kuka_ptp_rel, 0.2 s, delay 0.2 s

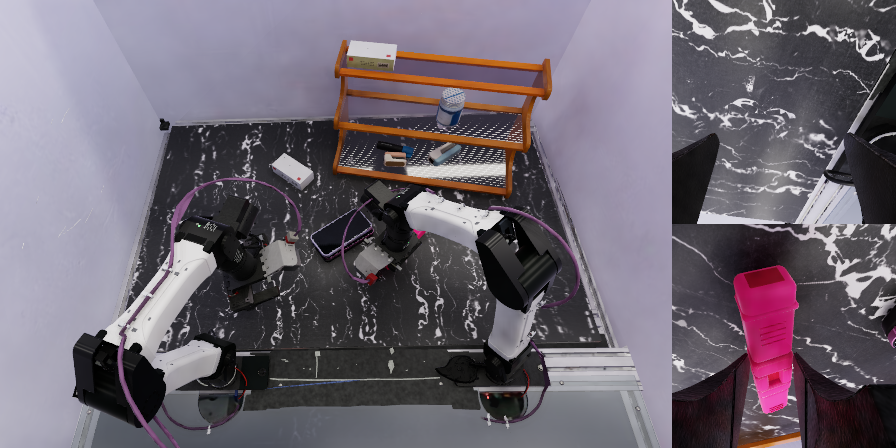R joints 40 105 72 -54 -1 -96, 285 -112 32, 3 4 -100, 70 71 5, 31. L joints -20 64 53 -70 12 54, 160 239 109, 6 -24 -97, -97 -26 1, 91. Camera -173 17 940, 51 3 -86, -1 -100 -4

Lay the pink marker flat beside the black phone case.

R: PTP_REL {A1 -0.20, A2 0.15, A3 -0.52, A4 0.60, A5 0.10, A6 0.38}
R: GRIP(12.4)
L: GRIP(91.4)
